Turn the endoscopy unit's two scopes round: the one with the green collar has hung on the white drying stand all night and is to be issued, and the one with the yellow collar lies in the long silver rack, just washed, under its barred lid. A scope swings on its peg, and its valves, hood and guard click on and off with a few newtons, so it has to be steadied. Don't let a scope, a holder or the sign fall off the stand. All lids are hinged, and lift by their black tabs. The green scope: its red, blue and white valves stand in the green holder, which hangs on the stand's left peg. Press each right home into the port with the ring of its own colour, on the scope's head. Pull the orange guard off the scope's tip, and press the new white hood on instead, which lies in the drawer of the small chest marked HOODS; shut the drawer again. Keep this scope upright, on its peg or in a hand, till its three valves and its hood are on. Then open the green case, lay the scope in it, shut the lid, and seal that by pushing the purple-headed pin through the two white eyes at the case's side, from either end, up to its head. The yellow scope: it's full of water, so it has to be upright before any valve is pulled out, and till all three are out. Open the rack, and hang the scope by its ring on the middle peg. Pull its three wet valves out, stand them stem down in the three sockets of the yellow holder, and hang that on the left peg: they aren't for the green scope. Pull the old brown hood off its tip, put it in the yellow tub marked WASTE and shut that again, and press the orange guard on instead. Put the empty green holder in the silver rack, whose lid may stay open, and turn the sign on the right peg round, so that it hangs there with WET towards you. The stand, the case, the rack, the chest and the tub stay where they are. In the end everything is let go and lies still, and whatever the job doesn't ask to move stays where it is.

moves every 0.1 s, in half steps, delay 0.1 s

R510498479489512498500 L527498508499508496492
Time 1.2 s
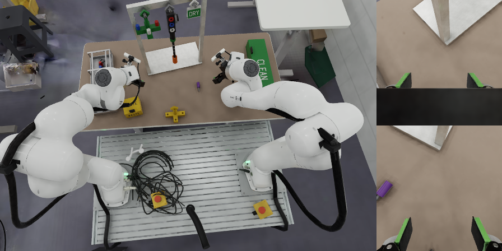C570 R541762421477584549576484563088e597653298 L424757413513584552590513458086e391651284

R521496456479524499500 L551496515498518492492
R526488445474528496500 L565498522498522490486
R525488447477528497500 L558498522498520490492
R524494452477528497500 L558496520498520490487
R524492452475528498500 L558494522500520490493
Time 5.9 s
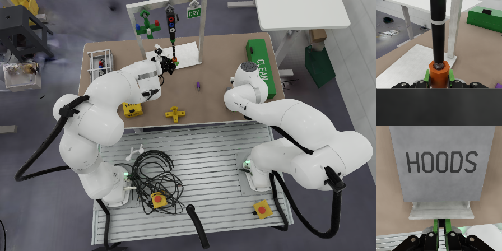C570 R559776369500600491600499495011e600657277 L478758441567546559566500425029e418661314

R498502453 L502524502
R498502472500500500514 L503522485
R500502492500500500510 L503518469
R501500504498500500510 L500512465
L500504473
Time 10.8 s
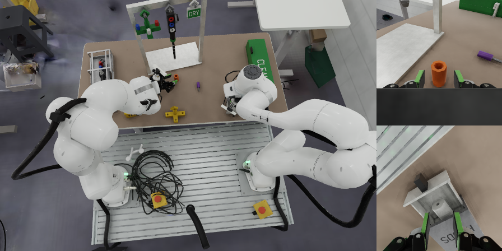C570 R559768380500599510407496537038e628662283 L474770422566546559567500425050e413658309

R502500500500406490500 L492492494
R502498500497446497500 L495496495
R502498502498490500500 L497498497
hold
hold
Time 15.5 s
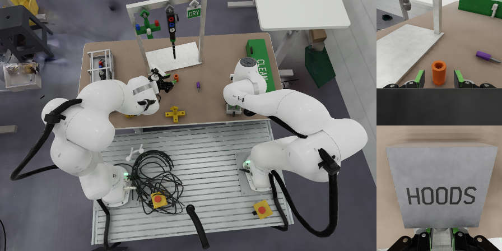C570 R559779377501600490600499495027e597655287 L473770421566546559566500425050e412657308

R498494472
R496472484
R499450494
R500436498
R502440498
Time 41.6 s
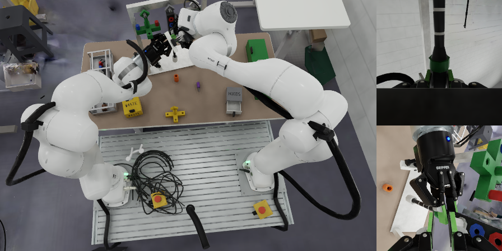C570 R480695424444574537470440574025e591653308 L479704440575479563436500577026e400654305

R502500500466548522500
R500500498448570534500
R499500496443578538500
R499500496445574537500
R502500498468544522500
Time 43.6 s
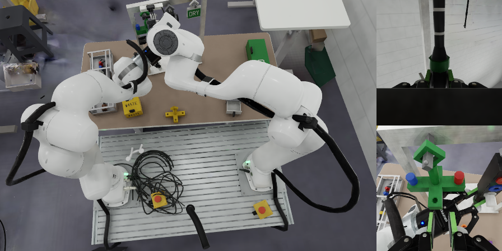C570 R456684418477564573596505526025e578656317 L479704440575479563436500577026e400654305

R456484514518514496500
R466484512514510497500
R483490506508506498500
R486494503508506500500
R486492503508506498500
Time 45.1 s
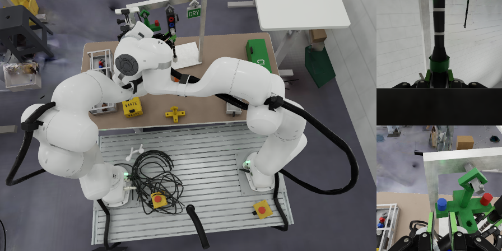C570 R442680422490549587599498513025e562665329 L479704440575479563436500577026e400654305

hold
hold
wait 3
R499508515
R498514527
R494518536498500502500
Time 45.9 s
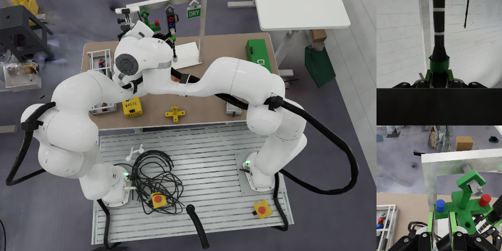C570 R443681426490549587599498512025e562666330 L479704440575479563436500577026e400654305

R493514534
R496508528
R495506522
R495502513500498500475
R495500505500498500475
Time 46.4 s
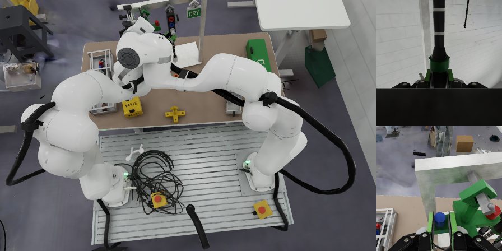C570 R442683431490549587599498513022e560668333 L479704440575479563436500577026e400654305

R498500500500500500478
R500500500498500500484
R498500500498500500484
R498502500500500500484
hold
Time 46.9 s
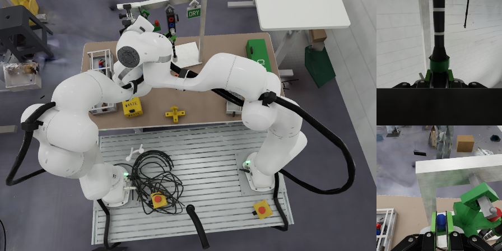C570 R442683431490549586599498513016e560668333 L479704440575479563436500577026e400654305

hold
R500490500
R500480500
R500472498
R500476498
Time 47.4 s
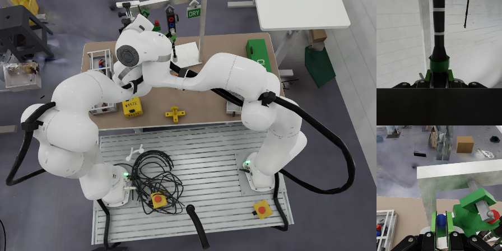C570 R442680431490549587599499513016e560667332 L479704440575479563436500577026e400654305

R504484472
R508492445
R526500443494494501490
R543506464489488505490
R561510498483480506490
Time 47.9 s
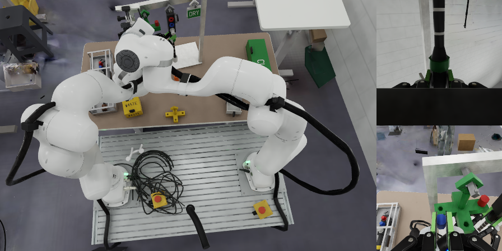C570 R446677422485553584599501517016e566663326 L479704440575479563436500577026e400654305

R566516501479476507490
R567516499477476509490
R567516499479476509490
R566520499477476509490
R566520499476478510490
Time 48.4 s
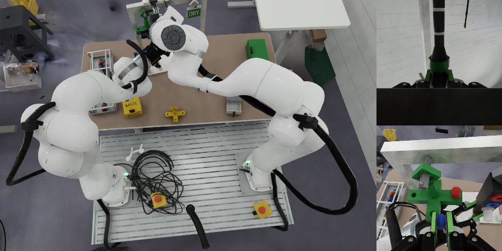C570 R465682422463567564592515537016e582655313 L479704440575479563436500577026e400654305

R560518501477480509490
R547516500482482510490
R537514500486486509490
R520508499493492504490
R518504498493494504490
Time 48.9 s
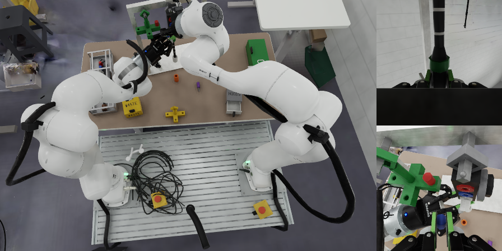C570 R474685423452572550585526545016e588653307 L479704440575479563436500577026e400654305

R518506498491494504490
R525506502493494504490
R518506500495494503490
R511506495495494503490
R516504500494496501490
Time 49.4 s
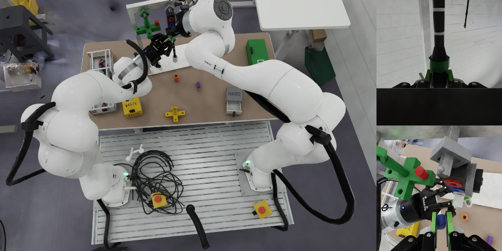C570 R479687423447574542582532547016e589653306 L479704440575479563436500577026e400654305

R516502500494496501490
R514502499495496503490
R510502500523462484490
R504502499550430466490
R500500500557422462490
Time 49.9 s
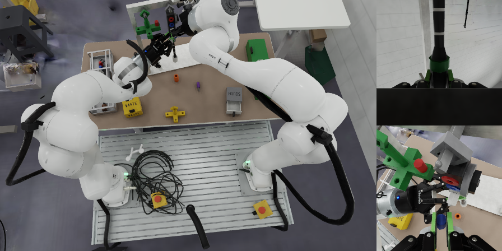C570 R481688422445574538562506578016e590653306 L479704440575479563436500577026e400654305

R505500503559422460490
R503500503559420460490
R502500502555424463490
R503500505534454478490
R503500503536454477490
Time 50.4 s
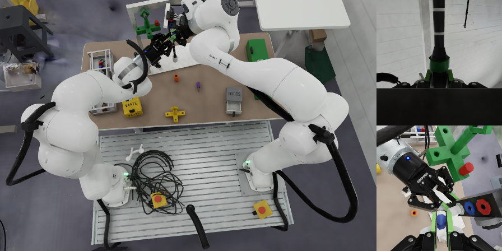C570 R481688423444574537506459591016e591653306 L479704440575479563436500577026e400654305

R500500502554430465490
R502502502557422462490
R505500503555426463490
R502500502534456478490
R502500502534454478490
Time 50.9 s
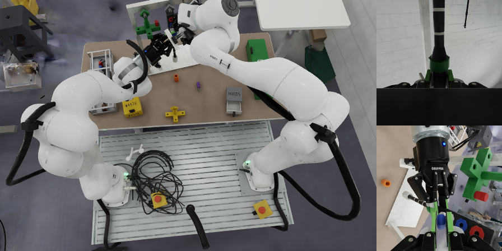C570 R481688423444574537439433543016e592653307 L479704440575479563436500577026e400654305

R504500501552430466490
R504500501559420462490
R502500502559420460490
R502500502534454478490
R504500501509488494490
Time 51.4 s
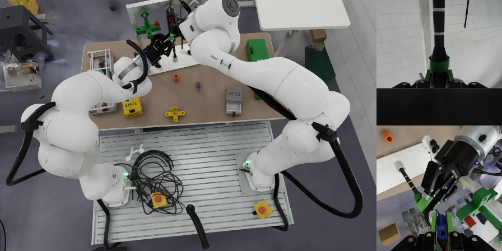C570 R481687423444575536417449477016e593653307 L479704440575479563436500577026e400654305

hold
hold
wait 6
R498498509
R497498515
R494496520
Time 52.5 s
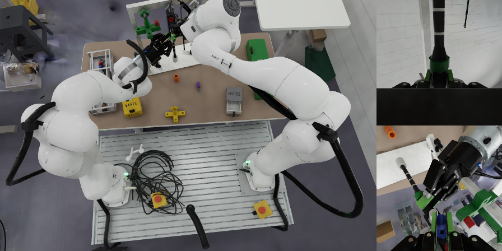C570 R481687424445575537417450477016e592653308 L479704440575479563436500577026e400654305

R492498520
R492496518
R494498518
R494498518
R494500518
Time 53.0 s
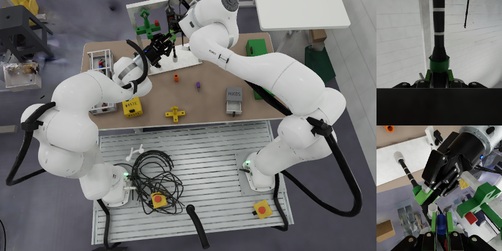C570 R480687429445575537417450477016e590653312 L479704440575479563436500577026e400654305

R496500511
R496500511
R497500513
R497500515
R497500515
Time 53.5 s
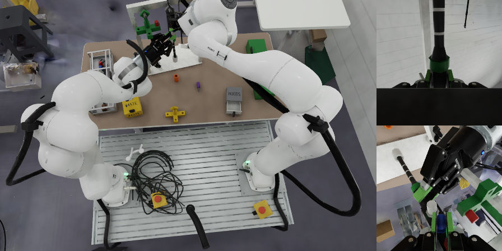C570 R479687431445575537417450477016e588654314 L479704440575479563436500577026e400654305

R497500515
R497500515
R497500513
R499500506
R499500506
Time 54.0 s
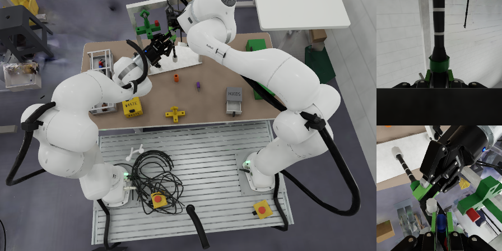C570 R479687432445575536417450477016e588654315 L479704440575479563436500577026e400654305

R499500506
R499500506
R499500506
R499500506
R499500506
R499500506
R499500506
R499500506
R499500506
R499500506
R500500502
R501500496
R501500496500500500514
R501500496500500500509
R501500496500500500509
R501500496
R506500480
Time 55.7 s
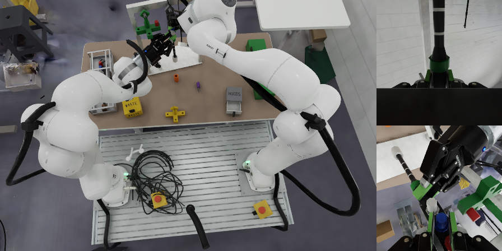C570 R479687432445575536417450477025e589654313 L479704440575479563436500577026e400654305

R509500465
R511500457
R511502459
R505504478475534516500
R502502491452566531500
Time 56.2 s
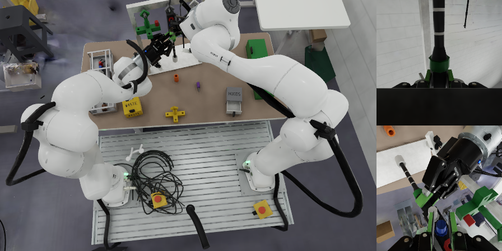C570 R481687424444575536420440499025e592653309 L479704440575479563436500577026e400654305

R498500500448572534500
R498500498448572534500
R498498498447574537500
R497498497447572537500
R498498498447572537500
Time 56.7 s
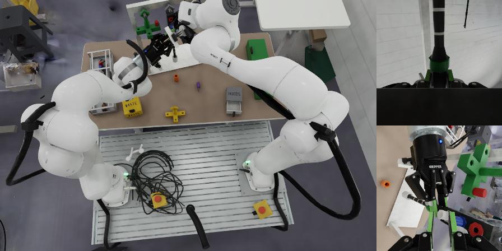C570 R481687424444574537464437569025e591653308 L479704440575479563436500577026e400654305

R498500498446572535500
R497500497446572535500
R497500497446572535500
R498500498446572535500
R497498497446572535500
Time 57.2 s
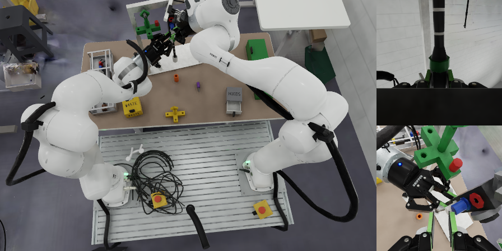C570 R481687424445574538540483590025e591653307 L479704440575479563436500577026e400654305

R498498498447572537500
R497500497447572537500
R472488504483550516500
R451478509515528495500
R452482505515516493500
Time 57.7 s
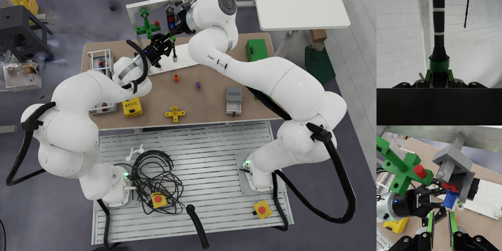C570 R474684424451572549581515557025e588653308 L479704440575479563436500577026e400654305

R474490512516514496500
R479482515520516498500
R469488501518514498500
R479492505521514501500
R489486513526516504500
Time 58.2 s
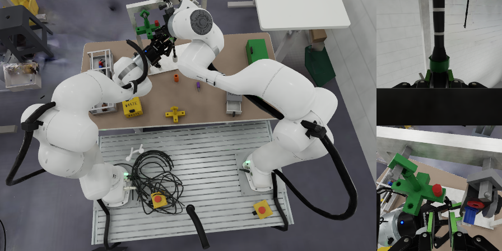C570 R470681427459564565587506549025e585654310 L479704440575479563436500577026e400654305

R484496500519512504500
R487494499521512503500
R490484509530516507500
R484490504535518509500
R484492502533516509500
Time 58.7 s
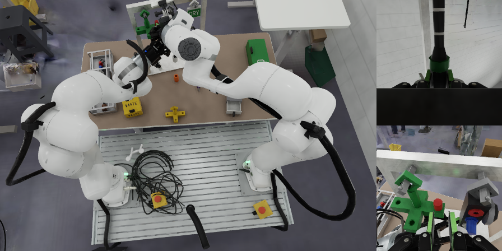C570 R466678428466541585593499537025e584654310 L479704440575479563436500577026e400654305

R493490504520510506500
R496496501507504503500
hold
hold
hold
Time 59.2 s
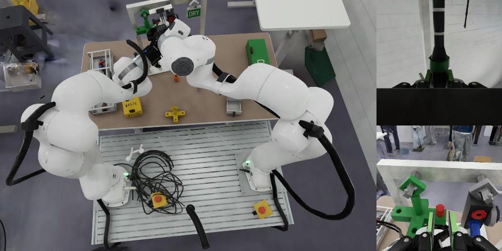C570 R465677428468536588594499534025e583654311 L479704440575479563436500577026e400654305

hold
R495506513
R490514529498500498500
R486518536
R485514532
R489506523
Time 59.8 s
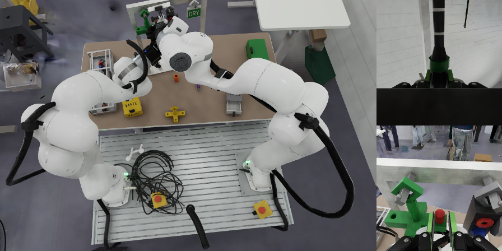C570 R463681435469537587594499534025e582655316 L479704440575479563436500577026e400654305

R490504521
R493502514500500500475
R497500505500500500475
R500498498500500500478
R500498498500500500484
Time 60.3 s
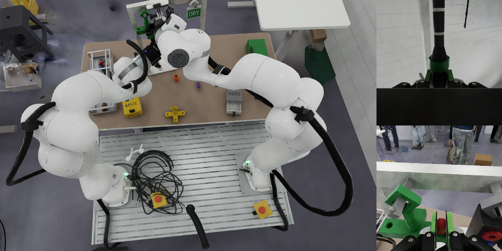C570 R462682438468537587594499534016e580656320 L479704440575479563436500577026e400654305

R500500498500500500484
R500500498502500500484
hold
hold
R502490500
R502478500
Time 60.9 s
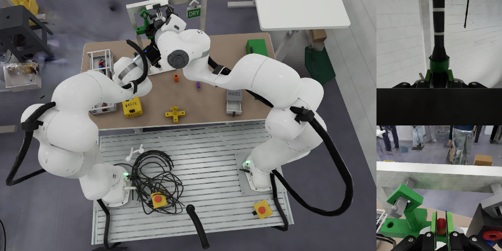C570 R462680437469536588594499534016e580656319 L479704440575479563436500577026e400654305

R500472500
R498474500
R510486473498498500490
R523494446
R529500440498498498490
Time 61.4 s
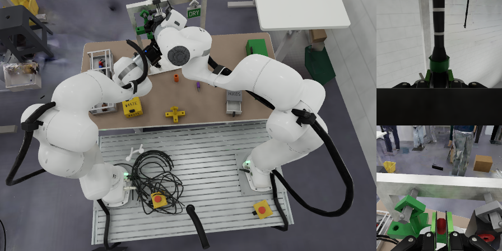C570 R464675430468537587594499535016e583655314 L479704440575479563436500577026e400654305

R540508460490488500490
R545514480482480504490
R543510490486484503490
R529510481486486501490
R518510481484484500490
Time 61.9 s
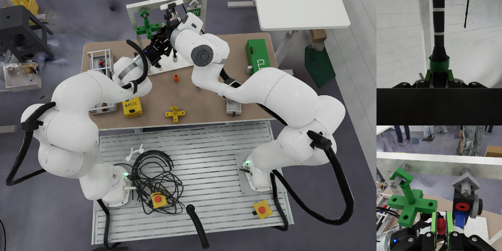C570 R473678425457547577589506546016e589653302 L479704440575479563436500577026e400654305

R529506491485484499490
R519506492490490500490
R510506490487488499490
R513506495483488498490
R513502495483488498490
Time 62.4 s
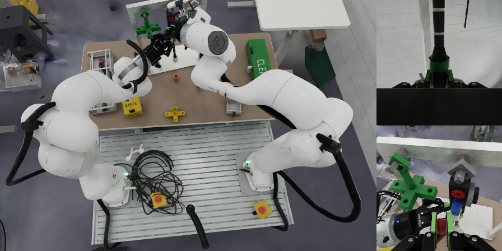C570 R478680423450556566584512553016e593653301 L479704440575479563436500577026e400654305

R507500494489492498490
R505504495483488498490
R507504496474484494490
R506498499468480493490
R500496500468482493490
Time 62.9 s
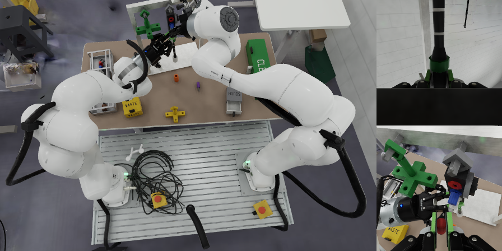C570 R481681421446571544577521560016e594653306 L479704440575479563436500577026e400654305

R498502500470482493490
R500500502469482491490
R498498502506456482490
R497496505544428476490
R498502498554422477490
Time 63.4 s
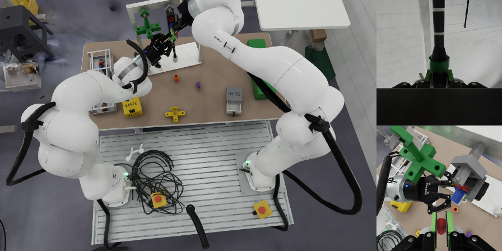C570 R481681421445579526547503588016e590654313 L479704440575479563436500577026e400654305

R502502502554424475490
R503500505554424475490
R500502500554422475490
R500502502554424475490
R503500503554424475490
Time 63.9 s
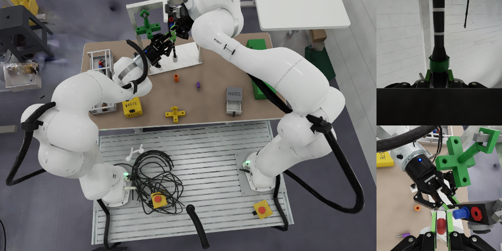C570 R481681421444579526479456588016e590653313 L479704440575479563436500577026e400654305

R500500502554422475490
R502502502552422476490
R502502502552422476490
R500502500554424475490
R500500500554424475490
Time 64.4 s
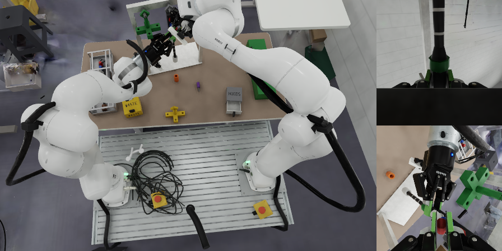C570 R481681421444579525420441508016e591653313 L479704440575479563436500577026e400654305

R500500502554422475490
R503500503527458486490
R501500504505492497490
hold
hold
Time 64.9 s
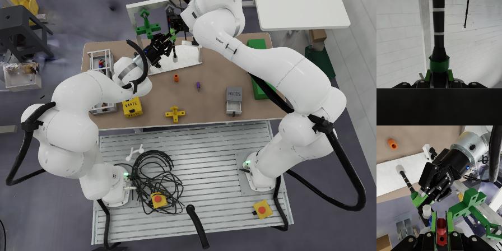C570 R481681421445580524417449477016e591653313 L479704440575479563436500577026e400654305

hold
hold
hold
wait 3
R497500507
R497498513498500500490
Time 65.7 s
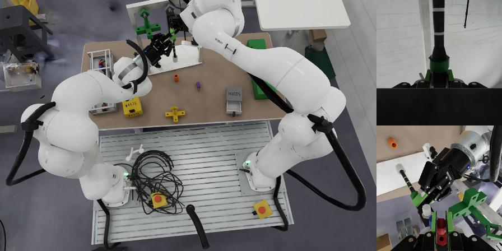C570 R481681422445580525417450477016e591654313 L479704440575479563436500577026e400654305

R496498517
R496496517
R495498515
R497500513
R497500513
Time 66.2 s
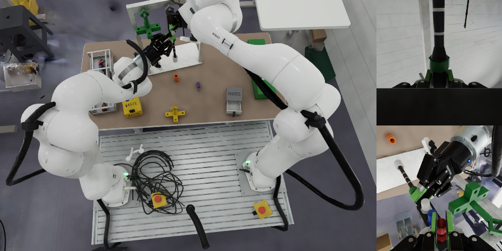C570 R480680427445580525417450477016e588654316 L479704440575479563436500577026e400654305

R497498513
R497498507
R498500509
R498500511
R498500511
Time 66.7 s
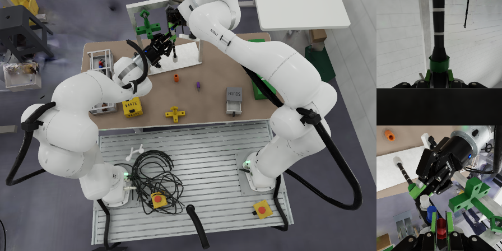C570 R479680430445580524417450477016e586655318 L479704440575479563436500577026e400654305

R498498511
R498498511
R498500509
R499500506
R499500506
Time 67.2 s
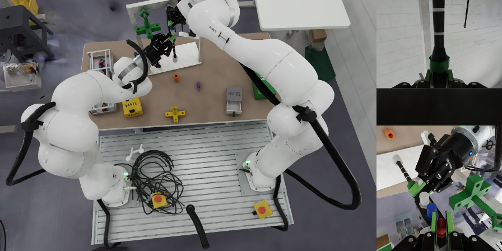C570 R479680431445580524417450477016e584655320 L479704440575479563436500577026e400654305

R499500506
R499500506
R499500506
R499500506
R499500506
R499500506
R499500506
R499500506
R499500506
R499500506
R499500506
R500500500
R501500496
R501500496500500500514
R502500498500500500509
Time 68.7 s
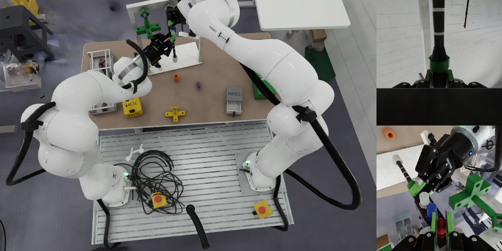C570 R479680431445580524417449477020e585655320 L479704440575479563436500577026e400654305

R502500498500500500509
R501500496
R506500488 L502500498500500500534
R506500482 L502500498500500500534
R505500478 L502500498500500500533
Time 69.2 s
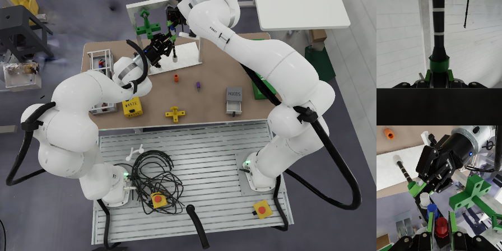C570 R479680429445580524417449477025e585655319 L479706440575481563436500577035e400654305

R502502483 L500486502502498500525
R503502485 L498490502502498500516
R502500483 L500494500500500500507
R503500485
R500500492
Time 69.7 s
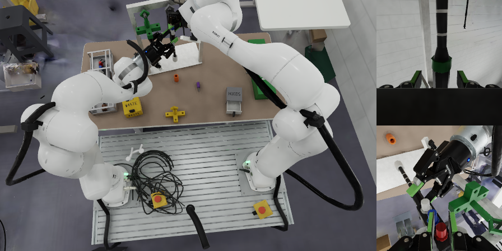C570 R480680426445580524417449477025e589654315 L479704440575480563436500576060e399654305

R500500498
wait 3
R505500478
R509500459 L498500500
R509500465474538512500 L480506482
R506502488452572521500 L459512466
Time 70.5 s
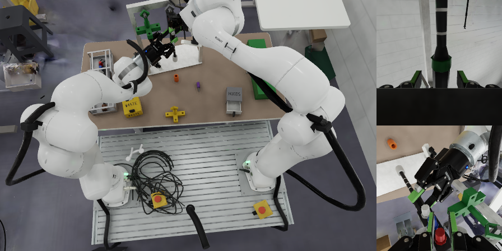C570 R482680420444580524418443501025e591653313 L477705438575480563436500577060e397653304

R499504506468548513500 L467508471
R497500503465550516500 L473508471504500499500
R500498500450572524500 L474516469
R500500498468548513500 L475512473
R497500497466550514500 L472508467507498505500
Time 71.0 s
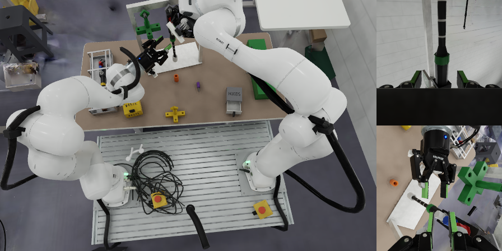C570 R481680420444579525444442560025e591653312 L469708431575479563435498576060e387653300

R500500500450572524500 L479520462512496509500
R500500500467548516500 L483518469508498506500
R498500498466550514500 L480512468507498505500
R500500500450572522500 L479520464510496510500
R500500500466548514500 L484518467508498506500
